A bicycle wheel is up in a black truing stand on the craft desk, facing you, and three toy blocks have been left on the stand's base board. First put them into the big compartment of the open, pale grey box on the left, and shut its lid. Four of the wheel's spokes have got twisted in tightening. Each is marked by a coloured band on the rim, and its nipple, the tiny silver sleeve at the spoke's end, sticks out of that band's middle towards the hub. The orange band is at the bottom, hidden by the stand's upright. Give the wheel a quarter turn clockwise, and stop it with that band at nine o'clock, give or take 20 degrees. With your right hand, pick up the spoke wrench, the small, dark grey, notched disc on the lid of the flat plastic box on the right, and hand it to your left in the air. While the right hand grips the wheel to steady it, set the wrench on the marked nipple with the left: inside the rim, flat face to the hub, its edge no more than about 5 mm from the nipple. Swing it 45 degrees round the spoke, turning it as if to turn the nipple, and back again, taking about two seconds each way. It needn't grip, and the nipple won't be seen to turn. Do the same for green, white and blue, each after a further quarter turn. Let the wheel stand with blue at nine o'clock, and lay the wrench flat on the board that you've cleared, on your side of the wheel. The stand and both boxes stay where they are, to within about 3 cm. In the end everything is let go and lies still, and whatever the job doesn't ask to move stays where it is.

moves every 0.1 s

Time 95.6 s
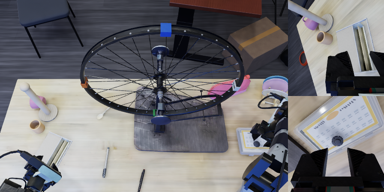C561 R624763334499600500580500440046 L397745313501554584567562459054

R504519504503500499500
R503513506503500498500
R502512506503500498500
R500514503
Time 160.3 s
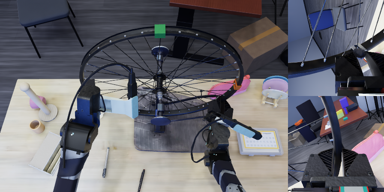C561 R575714368529499596588540474018 L449684363484547587499588452029

R499499497 L495487507511503499500
R499499497 L495489505510503499500
R499499497 L495490503508503500500
R499499497 L495489501507503500500
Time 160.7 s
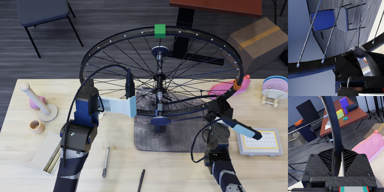C561 R575714368529499596588540474018 L447685364484545588500589455029

R500499497 L496488499507502500500
R500499497 L497485499508502501500
R499499497 L497483499509501502500
R499499497 L497480499513501502500
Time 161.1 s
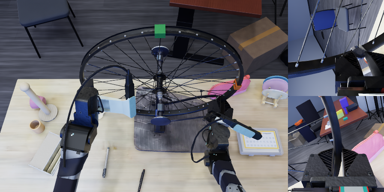C561 R575714368529499596588540474018 L447685365484544588500590455029

R500499497 L498477500517501502500
R499499497 L498473499522501501500
R499499497 L498469499525501501500
R500499497 L497466497529500501500
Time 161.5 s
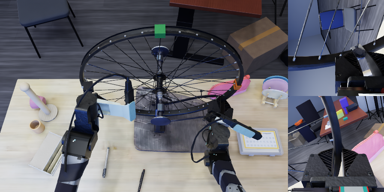C561 R575714368529499596588540474018 L447686365484535592500593464029

R500499497 L497463495532500501500
R500499497 L497464493533500501500
R499499497 L498464492534500501500
R499499497 L498465491533500501500
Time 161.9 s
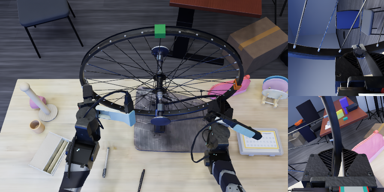C561 R575714368529499596588540474018 L446686365484513598501599487029

R499499497 L498466490533499501500
R500499497 L499472492531500501500
R499499497 L500478494529500501500
R500499497 L500477492529500502500
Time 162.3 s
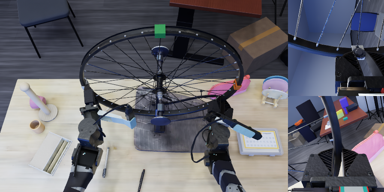C561 R575714368529499596588540474018 L446687365483494598501600506029

R499499497 L500475490529500502500
R499499497 L500478489528500502500
R500499497 L500481487527500502500
R500499497 L500485488524500502500
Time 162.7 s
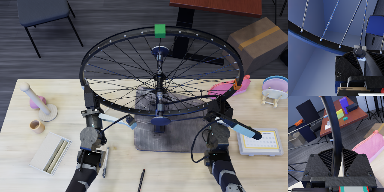C561 R575714368529499596588540474018 L446686366483475595501597526029

R499499497 L500487488521500502500
R499499497 L500490490517500502500
R500499497 L500493491514500503500
R500499497 L500494492510500502500
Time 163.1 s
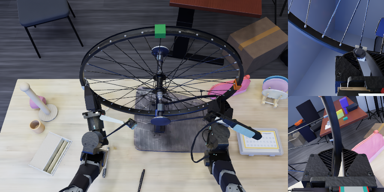C561 R575714368529499596587541473018 L446686366482465592502593536029

R499499497 L500494493508500502500
R500499497 L500492492505500502500
R500498497 L500489491503500502500
R500498497 L500490492502500501500
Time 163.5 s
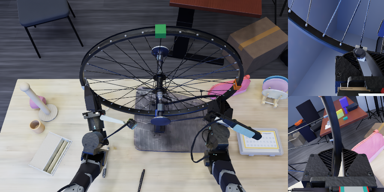C561 R575714368530499596587541473018 L446686366482462591502592539029

R500498497 L501489492501500501500
R500498497 L501492494497500501500
R500498497 L500494495494500501500
R500498497 L499495495490500501500
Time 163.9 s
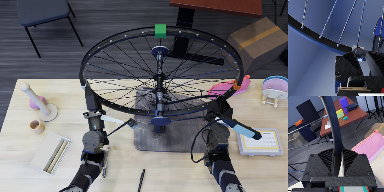C561 R575714368530499596587541473018 L447688366482466592502594534029

R500498497 L499497494488501500500
R500498497 L500499494484501500500
R500498497 L500503494481502500500
R500498497 L501503494480502501500
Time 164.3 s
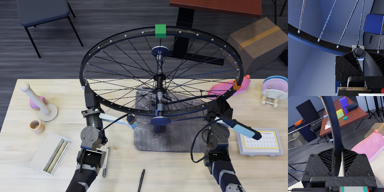C561 R575714368530499596587541473018 L446687366482480596501598521029

R500498497 L501505493479503501500
R500498497 L502512497477503501500
R500498497 L503519500475503501500
R500498497 L503517498475503500500
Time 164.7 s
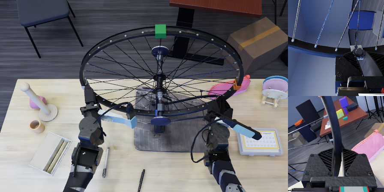C561 R575714368530499596587541473018 L446688365482502598500600498029

R500498497 L502516496476503500500
R500498497 L502515496476504500500
R500498497 L502517496475504500500
R500498497 L502516495474504499500
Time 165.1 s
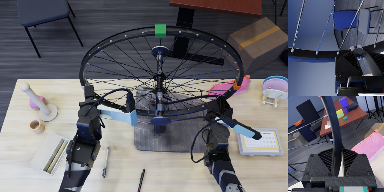C561 R575714368530499596587541473018 L447687365484522596499598478029

R500498497 L500515494475503499500
R500498497 L499512494478502499500
R500498497 L499511495481502499500
R500498497 L499509497485502499500
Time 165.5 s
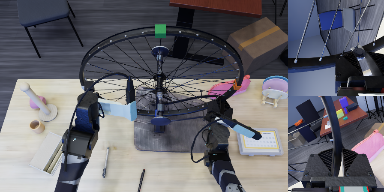C561 R575714368530499596587541473018 L448685365484538591499592461029

R500498497 L498506498488502499500
R500498497 L498502498493501499500
R500498497 L498498499497500500500
R500498497 L499496497
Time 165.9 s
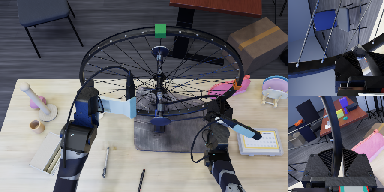C561 R575714368530499596587541473018 L448685364484544589498590456029

R500498497 L500493495
R500498497 L501494489497501501500
R500498497 L500496485494501503500
R500498497 L500493483493501502500
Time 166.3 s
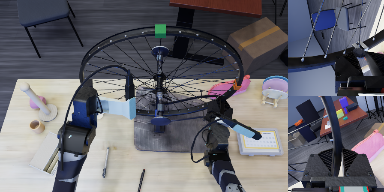C561 R575714368530499596587541473018 L447682362484545588498589454029

R500498497 L501491483494501502500
R500498497 L500492485495501501500
R500498497 L500495486496500501500
R500498497 L500500491496500501500
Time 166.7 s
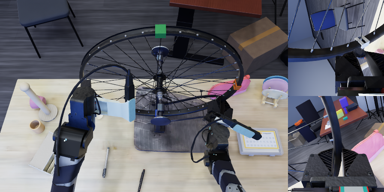C561 R575714368530499596587541473018 L447677358484547587497588452029

R500498497 L500504495496500501500
R500498497 L500506498497500501500
R500498497 L499505499
R500498497 L499503499
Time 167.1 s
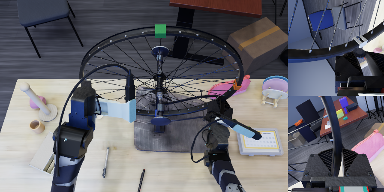C561 R575714368530499596587541473018 L448677357484549586496587450029

R500498497 L500502499
R500498497 L500502499
R500498497 L499502499
R500498497
R500498497
R500498497
R500498497
R500498497
R500498497
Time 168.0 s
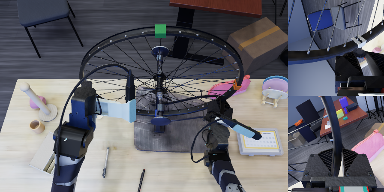C561 R575714368530499595587541473018 L448678357484550585496586449029

R500498497
R500498497 L500498499
R500498497 L500497499
R500498497501501500518 L500497499
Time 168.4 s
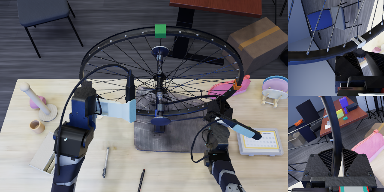C561 R575714368530499595587541473021 L448679357484550585496586449029

R500498497501501500518 L500497499
R500498498501500500511 L500497499
R498497500 L500497499
R498496500 L500497499
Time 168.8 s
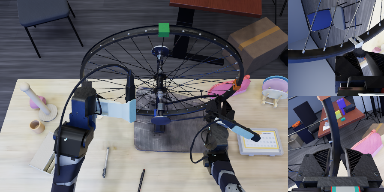C561 R576714367532499595586541471035 L448679357484550585496586449029

R498496500 L500497499
R497497499 L500497499
R497497497 L500497499
R497498496 L500498499
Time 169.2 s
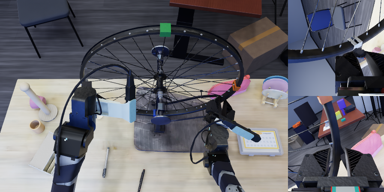C561 R576714367532498595586541471035 L448679357484550585496586449029

R497499496 L500498499
R497501497 L500498500
R496502497
R496502496
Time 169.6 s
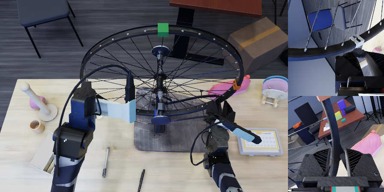C561 R576713365532498595586541471035 L448678356484549585496586449029

R496501496
R496501495
R496502493
R495504489498500500500
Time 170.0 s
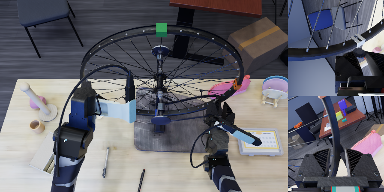C561 R575713363531497595587542473035 L448678356484549585496586449029

R494504486
R493506482497501498511
R494511479495501497511
R494505481492502490506
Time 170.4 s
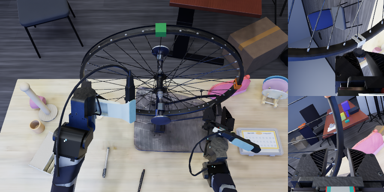C561 R572711358530495595587542475045 L448678356484549585496586449029

R494495484491502484500
R492483487492502479500
R492477489492502476500
R490471492492502474500
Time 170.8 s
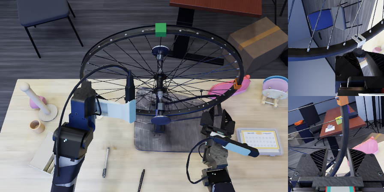C561 R568704351528492596593526475045 L448678356484549585496586450029

R490464494493502474500
R488459496494502474500
R488460498494502474500
R488462500494503473500
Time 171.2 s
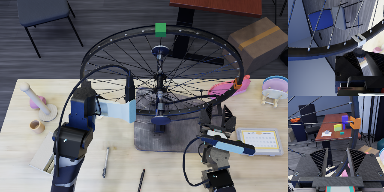C561 R563690349525486596597504476045 L448678356484549586496586450029

R488463501494503473500
R488462501494503473505
R487460501494503473505
R486460502495503473500
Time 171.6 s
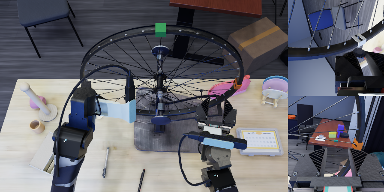C561 R558676349521481596595482475050 L448678356484549586496586450029

R486463503494503473500
R485467505493503473500
R484469508492503472500
R483472510492503472500
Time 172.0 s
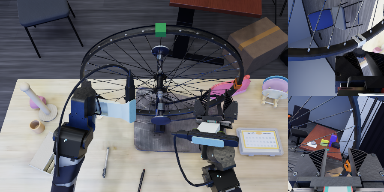C561 R554660347517475595588462474050 L448678356484549586496586450029

R482474511491503472500
R481474511492502471500
R479473511492502471500
R479474512493502471500
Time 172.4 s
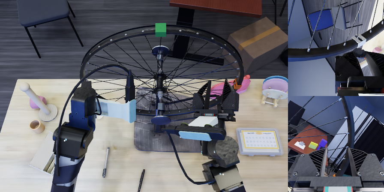C561 R550647347514472595576442471050 L448678356484549585496586450029

R476474514493501470500
R475475516493501470500
R473475518493500469500
R472476520493499470500
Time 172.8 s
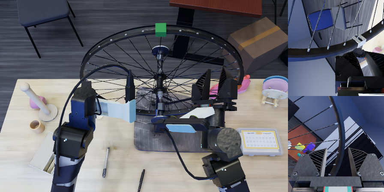C561 R546635348510469595562428470050 L448678356484549585496586450029

R471477522494499470500
R473479523495499475500
R475482523496499479500
R480495520495499485500
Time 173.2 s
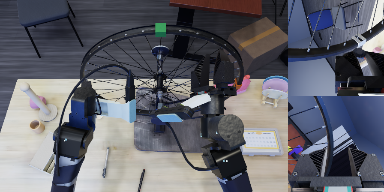C561 R541621352505466594544417467050 L448678356484549585496586450029

R484506517494498489500
R487514514493498492500
R488514513494498493500
R489511512495498495500
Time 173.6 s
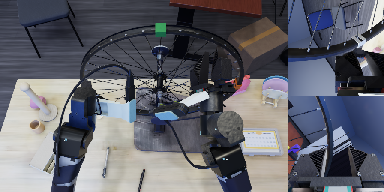C561 R540621353504467594540414469050 L448678356484549585496586450029

R489510512495498495500
R490509511496498496500
R493508507497498498500
R497504503
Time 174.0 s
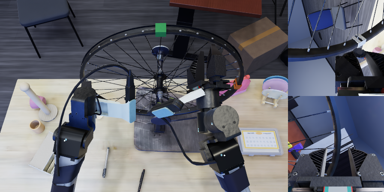C561 R538624356501471596537411473050 L448678356484549585496586450029

hold
R501498499
R501498499
R501498499
R501498499
R501498499
R501498499
R501498499
R501498499
R501498499
R504497507500500503500
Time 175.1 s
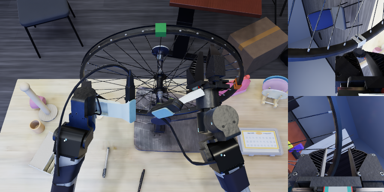C561 R537624356500471596538411473050 L448678356484549585496586450029

R506497515500499504500
R508497522500499504500
R507502526
R507505523497500501500
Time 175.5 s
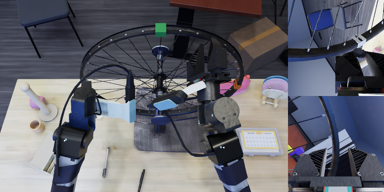C561 R538621361500469595542414472050 L448678356484549585496586450029

R504504519
R504503515497501499500
R505502514
R505505512497501499500
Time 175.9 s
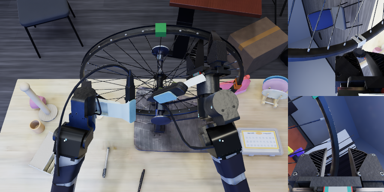C561 R538620364500469595543414472050 L448678356484549585496586450029

R504506513497501498500
R502506513497501497500
R501504511498501497494
R500505510497501496494
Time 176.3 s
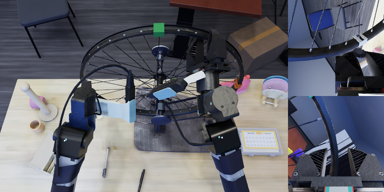C561 R538618366500468595543414471048 L448678356484549585496586450029

R500507507497501496488
R500507506497501496488
R500508505497501496488
R501507505498502496488
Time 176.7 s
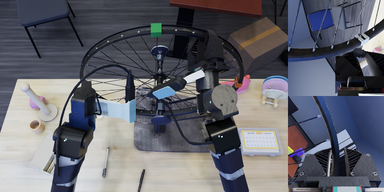C561 R538619366500470595542413473029 L448678356484549585496586450029

R502505505498502497488
R504503504499502497488
R505501503500502498492
R504500501500502498495
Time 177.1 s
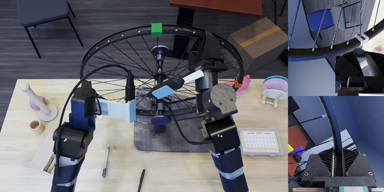C561 R537620367500471596540412474019 L448678356484549585496586450029

R502500501500501499495
R502500501
R502500501500500501506
R502499501
R502500501
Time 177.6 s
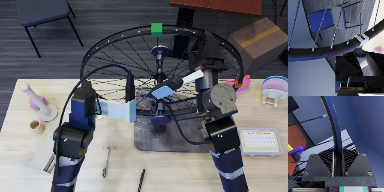C561 R537620367500471596539412474018 L448678356484549585496586450029

hold
hold
R505500499502499504500
R508500496502499507500
R515503496503498511500
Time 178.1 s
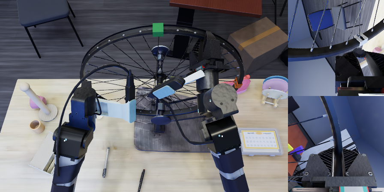C561 R539621367500472596540412474018 L448678356484549585496586450029

R519505496503498514500
R525509496503497517500
R528512496503497519500
R531516496503497521500
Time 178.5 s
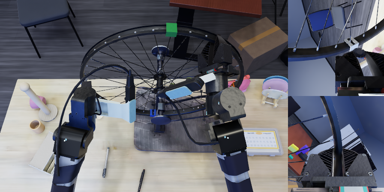C561 R546624367503472596550417474018 L448678356484549585496586450029

R532519496504497522500
R531521497504497522500
R530523497504497522500
R528524497504497522500
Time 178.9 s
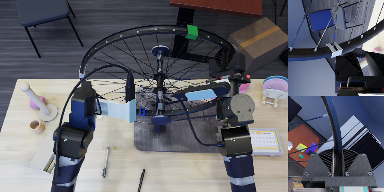C561 R557632367509472596565428473018 L448678356484549585496586450029

R527526497504497523500
R526528497504497523500
R524530497503498523500
R523532497503498523500
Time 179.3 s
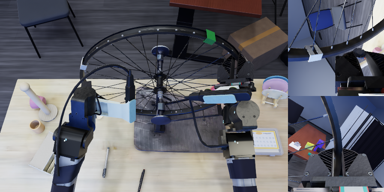C561 R567643367514474596579444473018 L448678356484549585496586450029

R522533497503498523500 L500501500
R520536497504498523500 L501501500
R518537497504498523500 L501501500
R516538497504499523500 L502502500499499500500
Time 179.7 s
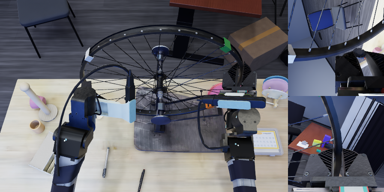C561 R574654367519477595587459473018 L448678357484549585496586450029

R514538497503499523500 L502502500
R511538497503499523500 L502502500
R510540497503499524500 L501501500
R508542497503499524500 L500501499
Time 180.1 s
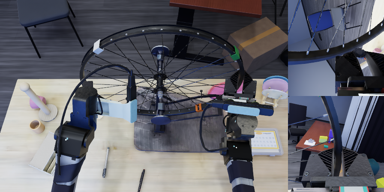C561 R579666367523480595593476473018 L449679357484550585495586449029

R508543497503500524500
R506543497503500524500 L499501499
R504543497503500524500 L499501499
R502543497504501524500 L500501499
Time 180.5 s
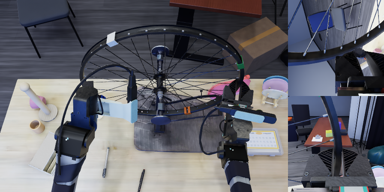C561 R581682367526486596596498474018 L449679357485550585495586449029

R500543497504501524500 L500502499499497499500
R497542497504502523500 L499502500499497499500
R495541496504502523500 L499502499499497499500
R493540496503502521500 L499502498498497499500
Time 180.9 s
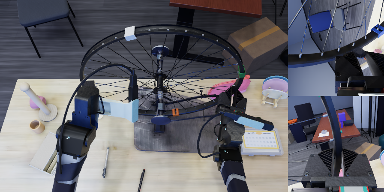C561 R581696368528491596595517474018 L450679358485550585495586449029

R492537496503503520500 L499502497498497499500
R493525496503503515500 L498503497498497499500
R493521495503503513500 L497506496497497499500
R493517495503503511500 L498507495497497500500
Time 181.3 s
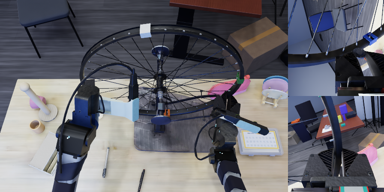C561 R579705368529495596592528474018 L450678358485549586495586450029

R493517495503503511500 L498507496497497500500
R495511495503503508500 L498506496497497500500
R495509495503502507500 L498505497497498500500
R495508495503502506500 L498503498
